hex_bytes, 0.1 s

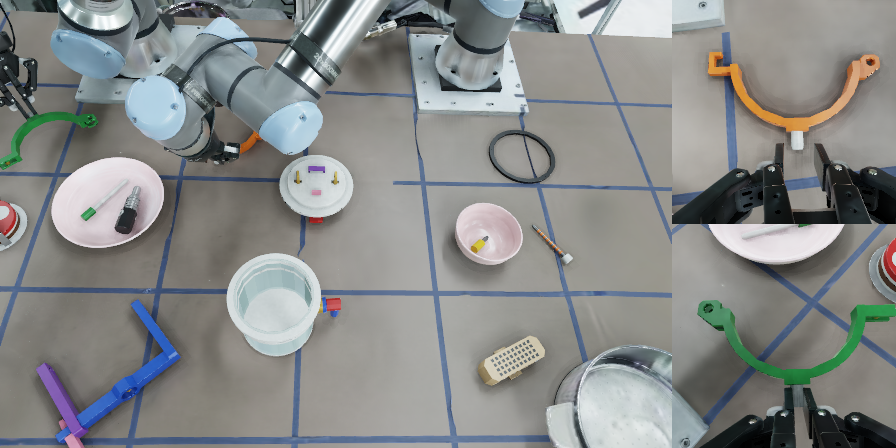R -565 745 669, 29 90 -32, -74 0 -67, 12. L -199 765 587, 4 90 42, 100 0 -10, 29. Camera 801, 5 86 50, 100 -5 0

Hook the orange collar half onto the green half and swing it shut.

800800800800800800FED8007FF81C800800800ACE
